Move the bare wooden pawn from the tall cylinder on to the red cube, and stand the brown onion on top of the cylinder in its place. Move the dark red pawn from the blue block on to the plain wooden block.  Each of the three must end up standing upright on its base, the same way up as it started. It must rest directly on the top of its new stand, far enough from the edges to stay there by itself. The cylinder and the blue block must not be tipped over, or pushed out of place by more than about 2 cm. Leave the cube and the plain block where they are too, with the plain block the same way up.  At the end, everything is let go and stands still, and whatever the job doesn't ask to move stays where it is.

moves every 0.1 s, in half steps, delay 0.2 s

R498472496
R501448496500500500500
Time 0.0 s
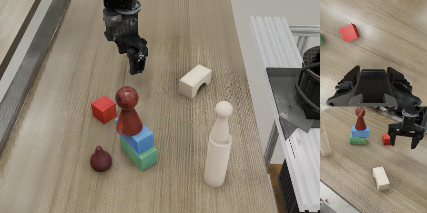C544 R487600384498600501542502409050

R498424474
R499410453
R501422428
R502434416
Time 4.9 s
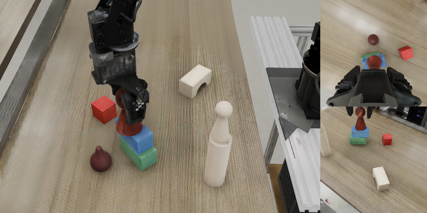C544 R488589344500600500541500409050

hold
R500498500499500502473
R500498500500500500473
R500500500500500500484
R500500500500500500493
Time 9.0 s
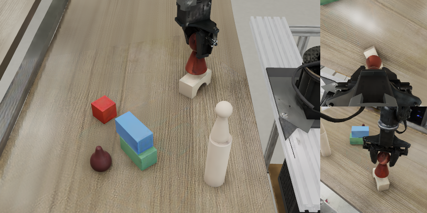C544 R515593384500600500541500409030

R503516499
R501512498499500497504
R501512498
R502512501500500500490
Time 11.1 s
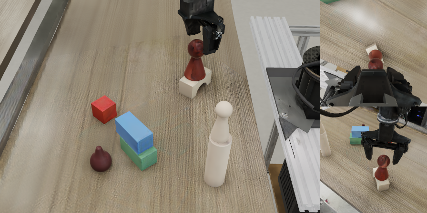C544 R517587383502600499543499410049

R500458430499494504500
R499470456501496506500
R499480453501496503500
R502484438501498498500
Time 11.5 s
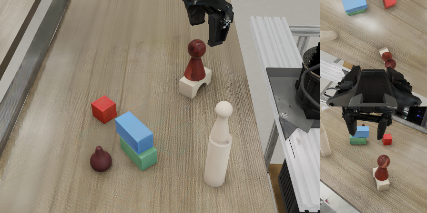C544 R516577371500600499544499410049

R501484421501492498500
R501490450500492500500
R501490452500494500500
R502488438
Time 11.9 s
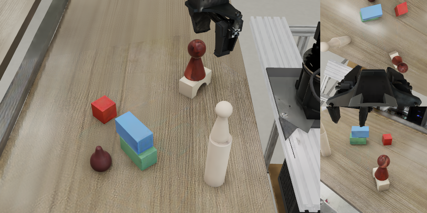C544 R517574360499600499545499411049

R503484422502494501500
R502490448502494501500
R501494452502494501500
R501494450
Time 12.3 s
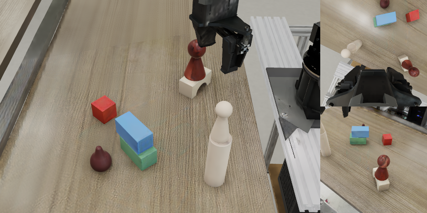C544 R518572349500600498546499411049

R503494446
R504494456
R501494467499496502500
R503502475
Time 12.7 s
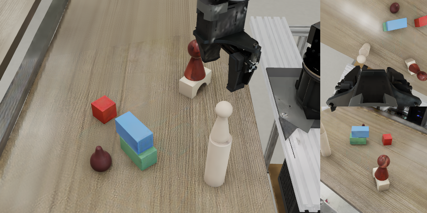C544 R518572340500600499547499412049

R501508481
R503510482500498500500
R501510484
R503510485
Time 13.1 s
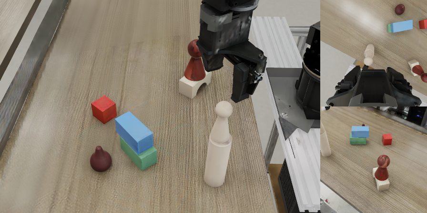C544 R519572336501600499548499412049

R503510485500498500500
R503510485
R501506488
R500502493
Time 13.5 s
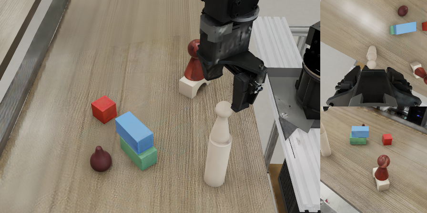C544 R519574334501600499548499412049

R501500496
R502500494
R501500496
hold
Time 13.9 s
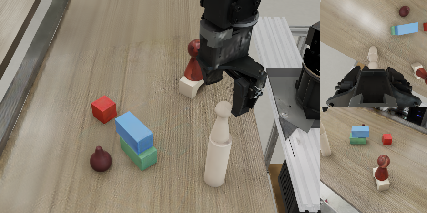C544 R519575333501600499549499413049

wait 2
R499514502
R499524502
R501528506
R500526507
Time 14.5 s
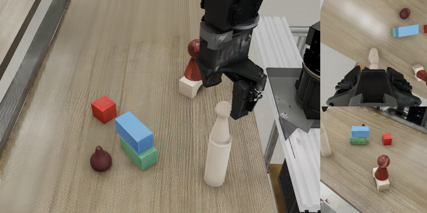C544 R518576333499600498549499413049

R501516506
R502514504503502499487
R501516506503500499487
R501516506501500498492
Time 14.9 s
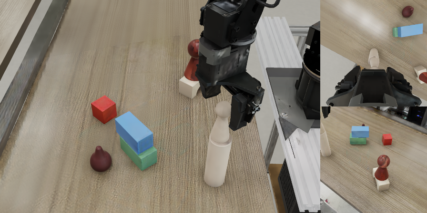C544 R519579332500600499549499413046

R501518506
R501516506
R501510506
R501506506
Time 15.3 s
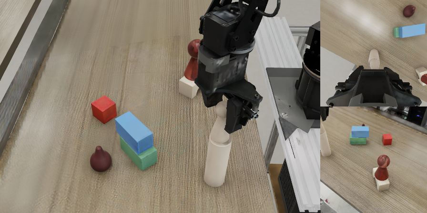C544 R519582332500600499549499413036

R501504506
R501504503
R499504504
R499502504
hold
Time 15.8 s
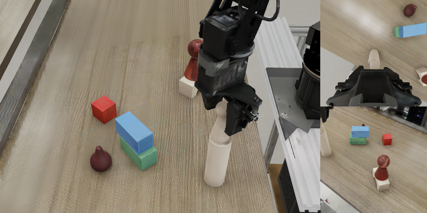C544 R519583332500600499549499413036

hold
R501500503502500501476
R501500503502500501476
R499500502500500500486
R500500500500500500493
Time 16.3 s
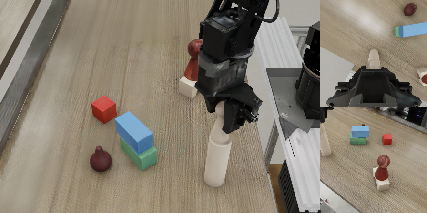C544 R519583333500600499549499413023

R500500500500500500493
R500498500499500502493
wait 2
R496472502499498502490
R489440505497498505490
R467458523499500502504
R442482535
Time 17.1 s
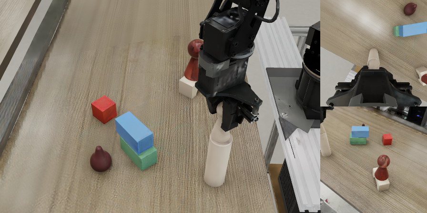C544 R519582333501600500549500413020

R443500541501502498490
R442506538
R439512538500502500504
R439512543
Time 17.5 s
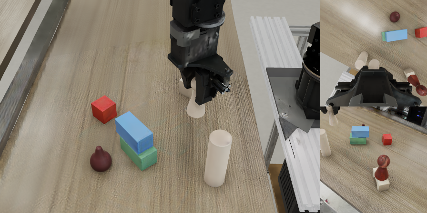C544 R510578340500600499550500413020

R440512541499502502490
R435512540
R438512540499502502504
R439514543
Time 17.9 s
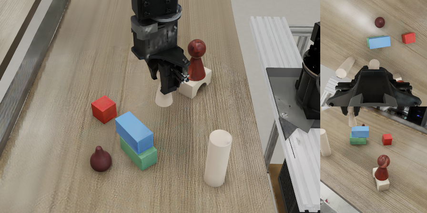C544 R499582348501600500550500413020

R439514543499500502490
R440514541
R443520536499502502504
R451522532
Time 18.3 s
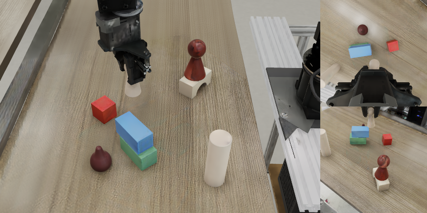C544 R488585357501600501550500413020

R461522524499500502490
R466514520
R475508512499500502504
R485510507
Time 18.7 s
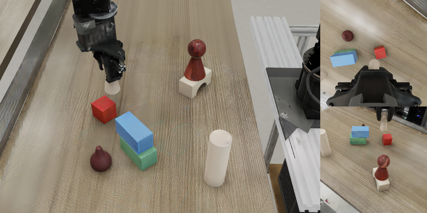C544 R480589363501600501550501413020

R491512503499500502490
R492514502
R493514503499500502504
R493512503
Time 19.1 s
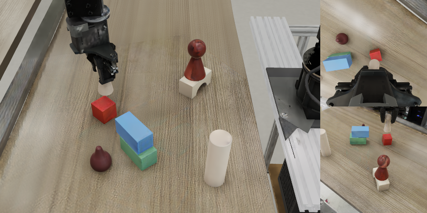C544 R478592364500600501550501413020

R494512501498500499490
R496514502
R497508501498498499504
R496500499
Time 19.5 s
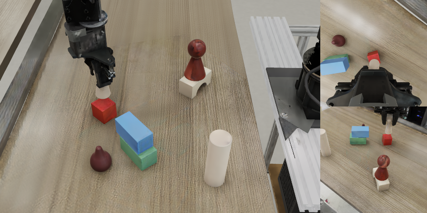C544 R476594365500600501549501413020

R496498499499500502490
R496498499
R497498498499500502504
R497498498
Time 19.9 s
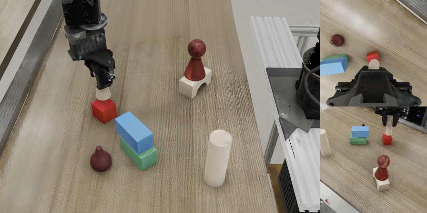C544 R476595365500600501550501413020

R497500498497500501490
R499506494
R500512493500500500504
R503514492
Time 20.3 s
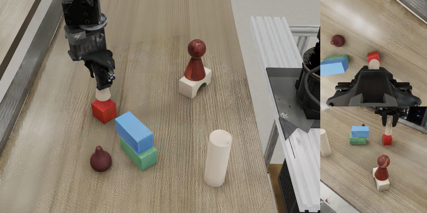C544 R476595365500600501550501413020

R504514491500500500490
R503510492
R503512495499500497504
R503514495
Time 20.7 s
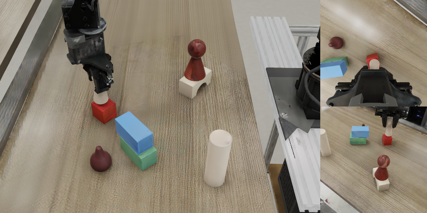C544 R475597365498600500550501413020

R503510495501500498490
R503504495
R503504495500500500504
R503504495
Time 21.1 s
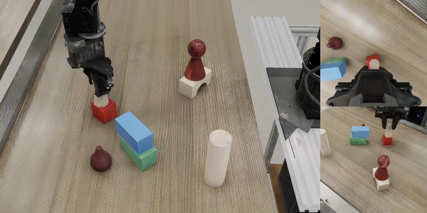C544 R475598365499600500550501413020

R503502495501500498490
R505502496
R505502496500500500504
R504502498
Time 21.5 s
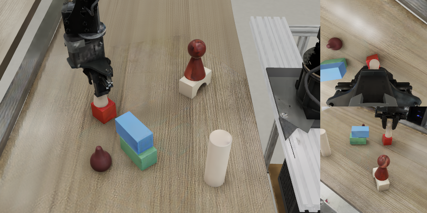C544 R475598365499600500549501413020

R502502497499498497490
hold
R501502498500498500504
R498500499500500500519
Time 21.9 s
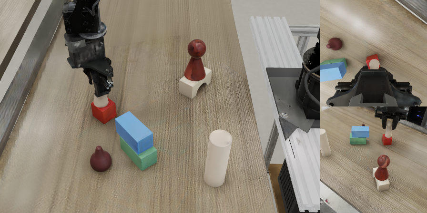C544 R475598365498600500549501413020

R501500498500500500518
R501500498500500500512
hold
hold
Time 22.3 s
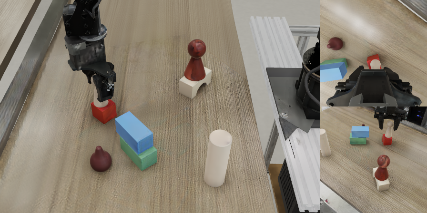C544 R476599364499600500550501413036

R496498502
R494466501499500504513
R494436501500500507513
R496418488499500504508
R492404473500500507500
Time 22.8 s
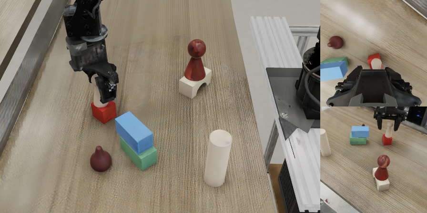C544 R477598364501600501550500413045

R495442448499498504500
R497482430500498500500
R500500437
R499512438
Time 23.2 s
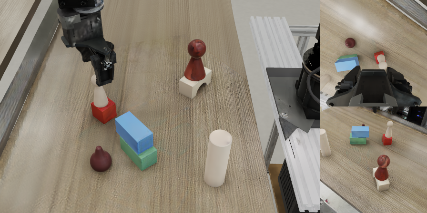C544 R477585358499600500549500413049

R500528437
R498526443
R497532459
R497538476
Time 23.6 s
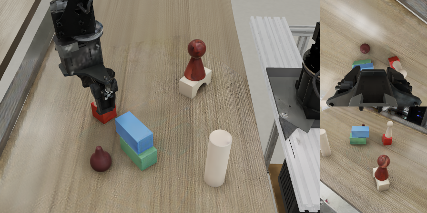C544 R478588346502600500549499413049

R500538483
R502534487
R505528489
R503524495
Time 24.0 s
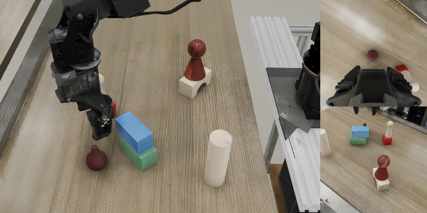C544 R477594341499600500549500413049

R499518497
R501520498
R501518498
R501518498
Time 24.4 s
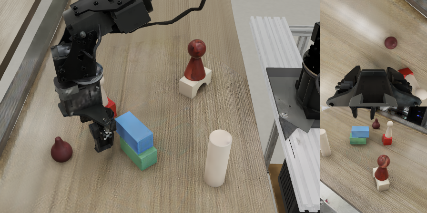C544 R477598340499600500550500413049

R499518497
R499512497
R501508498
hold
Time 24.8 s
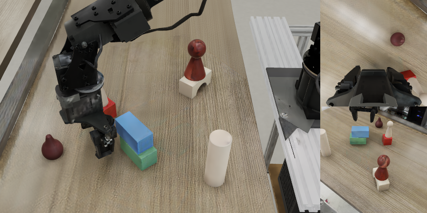C544 R477601339499600500550500413049

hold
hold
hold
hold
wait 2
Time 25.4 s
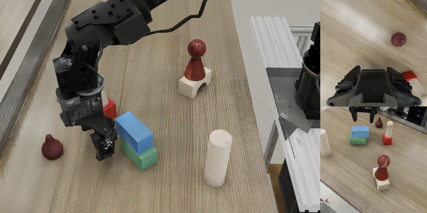C544 R477601339499600500550500413049

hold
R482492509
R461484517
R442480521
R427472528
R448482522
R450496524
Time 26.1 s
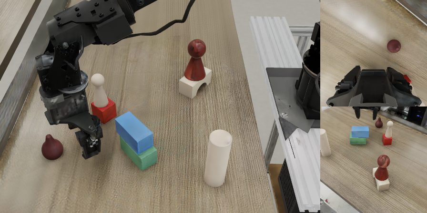C544 R471600340500600500550501414049

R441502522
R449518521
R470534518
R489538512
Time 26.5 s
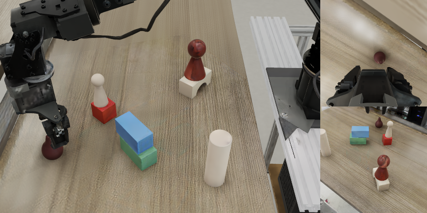C544 R461599343499600501550501413049

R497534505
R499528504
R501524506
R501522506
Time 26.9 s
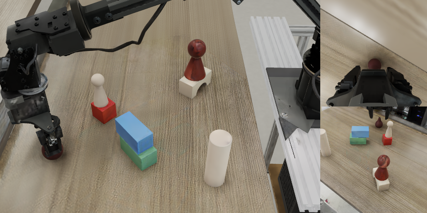C544 R458606344498600501549502413049

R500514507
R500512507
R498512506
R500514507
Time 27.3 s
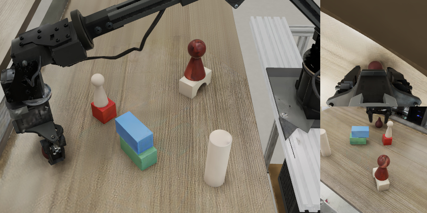C544 R458610344499600501550501413049

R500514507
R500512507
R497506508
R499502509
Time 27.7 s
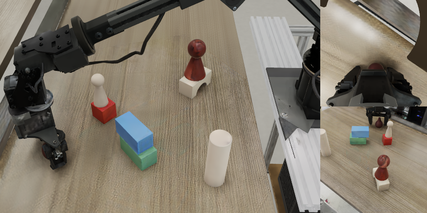C544 R458612344499600501550501413049

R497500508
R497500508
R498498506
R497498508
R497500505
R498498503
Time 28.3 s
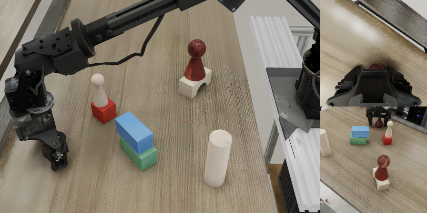C544 R459613344499600501550501413049

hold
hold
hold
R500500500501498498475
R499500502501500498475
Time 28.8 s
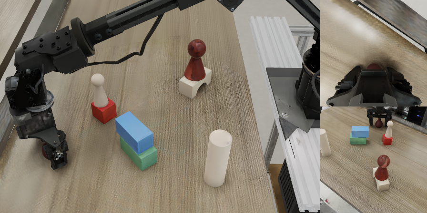C544 R458613345499600501549501413049

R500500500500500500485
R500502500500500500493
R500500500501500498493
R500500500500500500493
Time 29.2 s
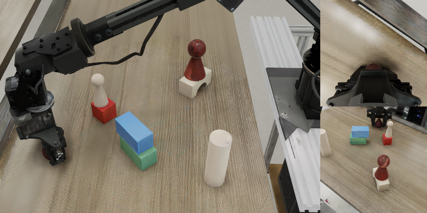C544 R458613345499600501550501413032

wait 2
R499460494499498502490
R500422490498498506490
R534412482
R565410480498502506490
R580428480
R576454475
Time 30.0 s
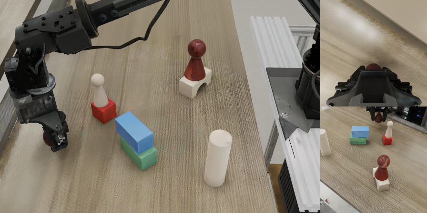C544 R462604345500600500549500413032

R572464477
R549474485
R549474485
R560472483
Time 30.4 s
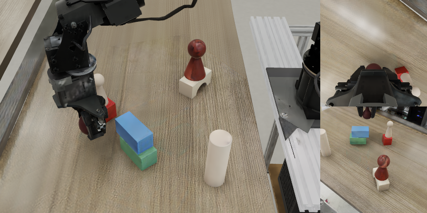C544 R476595342501600499549499413032

R572466480
R550472484
R551476486
R560474488
